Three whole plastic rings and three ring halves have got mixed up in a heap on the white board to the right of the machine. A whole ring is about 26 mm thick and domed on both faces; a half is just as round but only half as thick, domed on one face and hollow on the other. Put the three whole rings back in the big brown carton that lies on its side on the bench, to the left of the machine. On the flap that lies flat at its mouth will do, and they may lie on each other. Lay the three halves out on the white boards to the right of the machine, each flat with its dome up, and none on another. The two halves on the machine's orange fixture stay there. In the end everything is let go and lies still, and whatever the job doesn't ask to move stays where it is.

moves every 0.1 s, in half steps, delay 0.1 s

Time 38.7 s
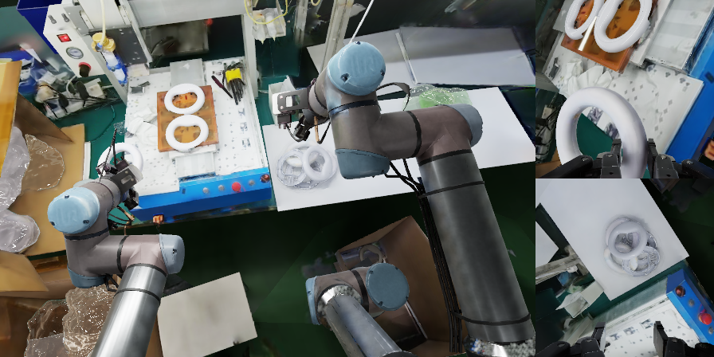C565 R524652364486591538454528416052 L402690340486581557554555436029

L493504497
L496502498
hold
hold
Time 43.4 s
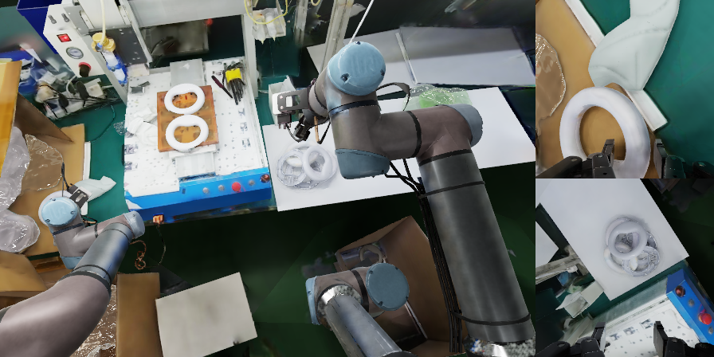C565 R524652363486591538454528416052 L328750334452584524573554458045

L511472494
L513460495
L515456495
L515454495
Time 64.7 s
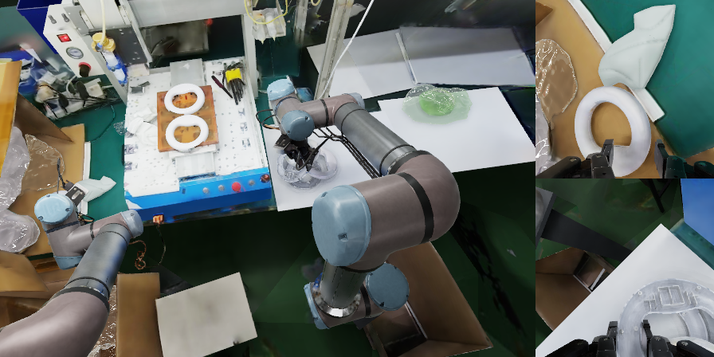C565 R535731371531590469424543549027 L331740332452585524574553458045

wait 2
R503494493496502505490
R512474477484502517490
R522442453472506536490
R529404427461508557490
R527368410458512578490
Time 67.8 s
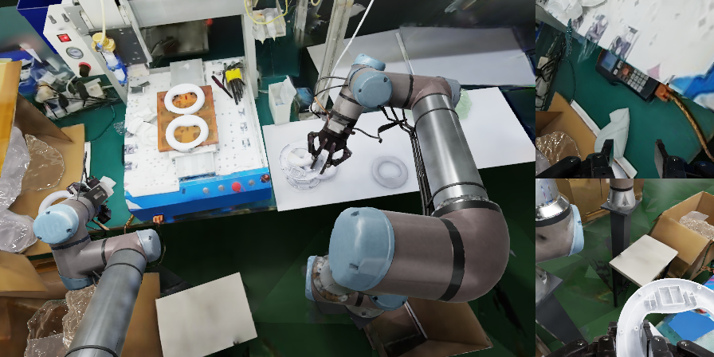C565 R538697351466577446415499552027 L373713337476581554558556441045

L715384450528562490500
L689400448525556491500
L640428457519542495500
L588456472512526497500
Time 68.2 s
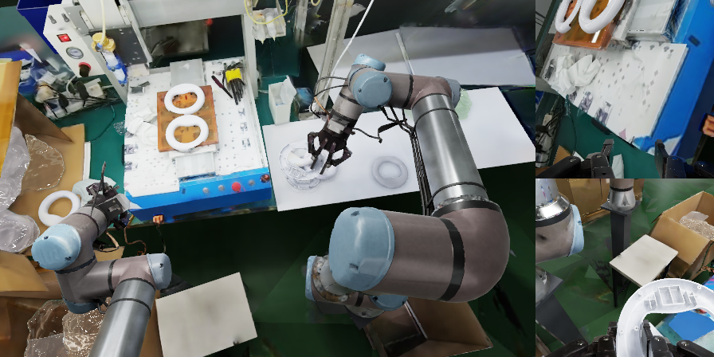C565 R538697351466577446415499552027 L397699332494575566545561435045

L548478483507514499500
L523490492503508499500
L512496497
L507498499
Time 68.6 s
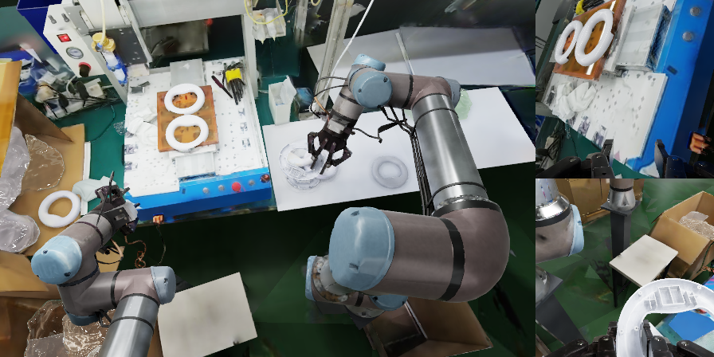C565 R538697351466577446415499552027 L405695330500572569540563434045

hold
hold
hold
hold
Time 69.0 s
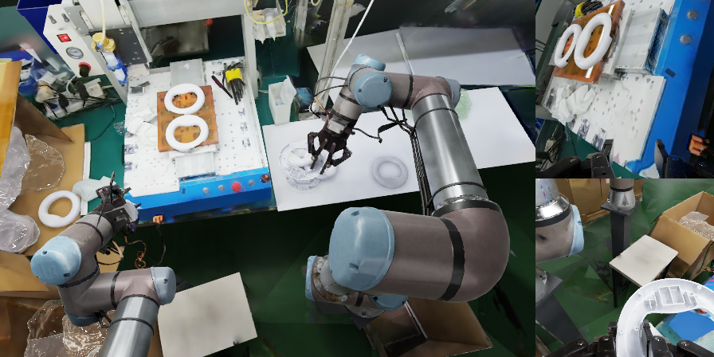C565 R538697351466577446415499552027 L406695329501572569540563434045

hold
L504500506502500501500
L523496523506508500500
L553494549513516501500
L591490578520530500500
L633486602529542499500
L673480619537554500500
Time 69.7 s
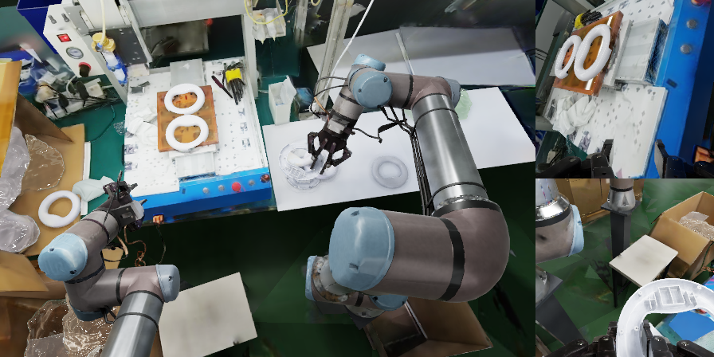C565 R538697351466577446415499552027 L411695334505569572536566434045

L710480624544562499500
L744480621550570499500
L697486590541556500500
L714488575544560499500
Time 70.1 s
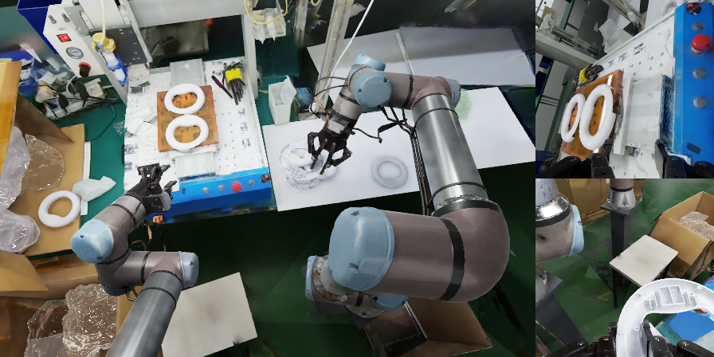C565 R538697351466577446415499552027 L434692349524556579520577439045

L728492555548564501500
L755494538553570498500
L707498524544556499500
L713502505546558500500
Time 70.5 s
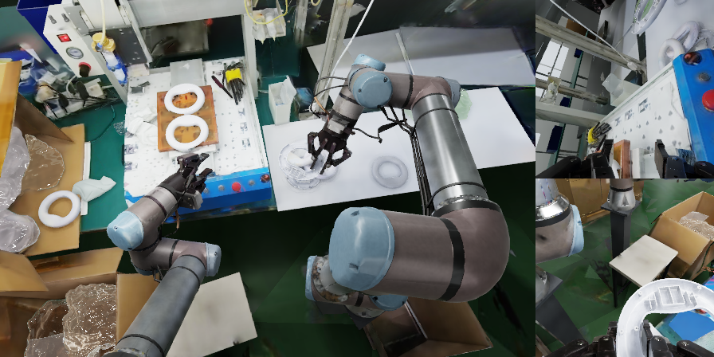C565 R538697351466577446415499552027 L461691356545541579506587451045

L712508486546558498500
L718512468550560499500
L711516452551558498500
L689518443546552498500
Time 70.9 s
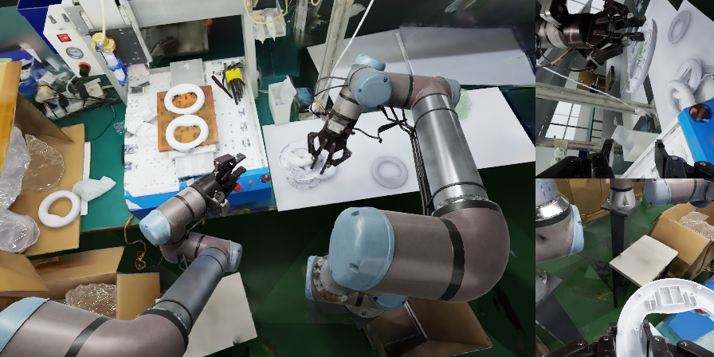C565 R538697351466577446415499552027 L487692356564526572496595469045

L656518444538544497500
L613514452529532497500
L572510468519522497500
L541506480512512498500
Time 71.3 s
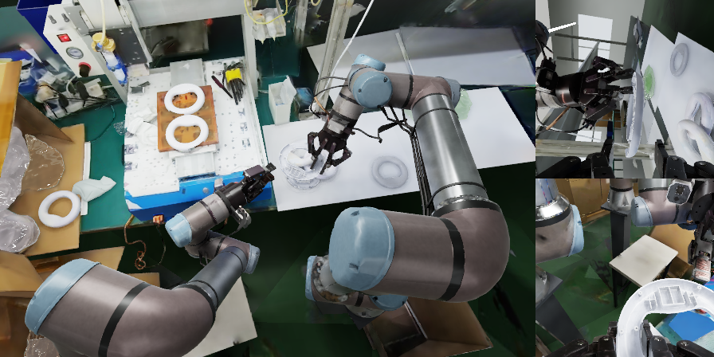C565 R538697351466577446415499552027 L507694349577514562493599486045

L521504491506506500500
L510502496
L504500500
hold
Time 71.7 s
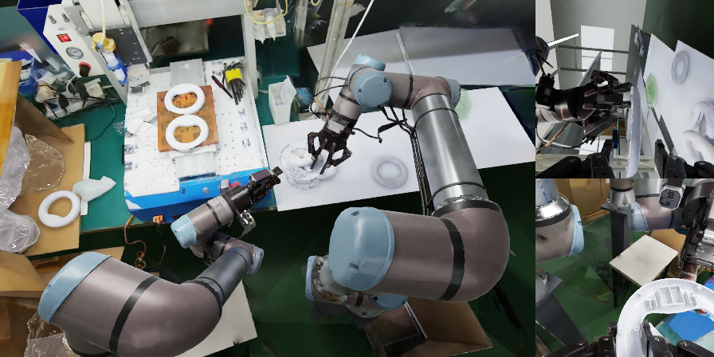C565 R538697351466577446415499552027 L510695348579512560493599490045

hold
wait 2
R492500494501500503490 L500500500500500500506
R483500489 L500500500500500500506
R475498481502500505490 L500500500500500500506
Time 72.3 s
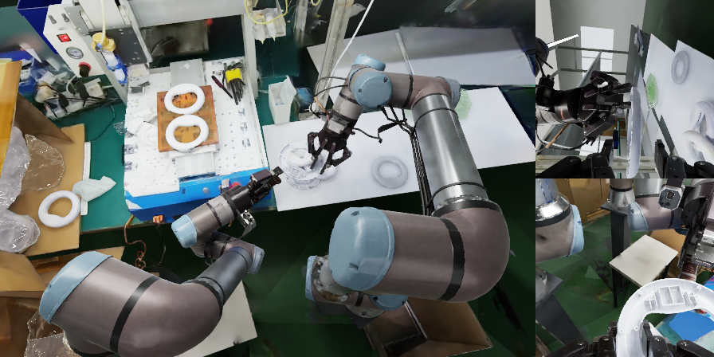C565 R538697351466577446415499552027 L510694348579512560492599490045

R469498476 L500500500500500500506
R468498473
R466498473
R466496473
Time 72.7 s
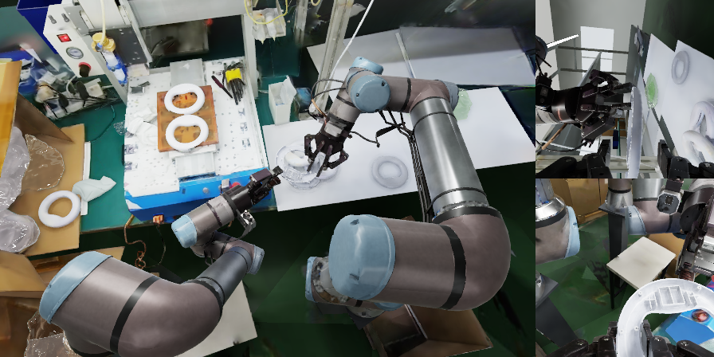C565 R534697349464577447415497552027 L510694348579512560492599490051

R466496473
R469496476
R474498480
R482498486 L500498500500500500460
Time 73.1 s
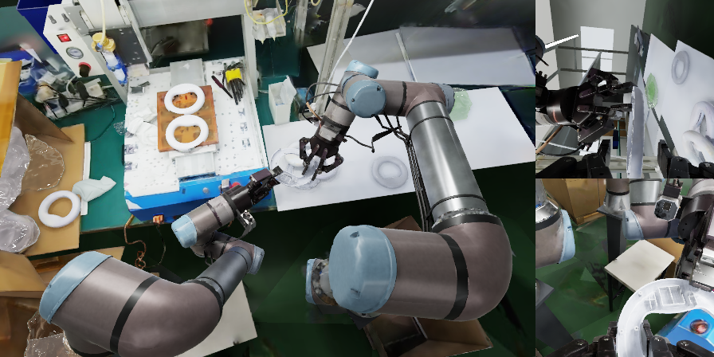C565 R531697346464577447415496552027 L510694348579512560492599490051

R489500491 L500498500500500500460
R493500495 L500498500500500500460
R495500496
L500498500500500500460
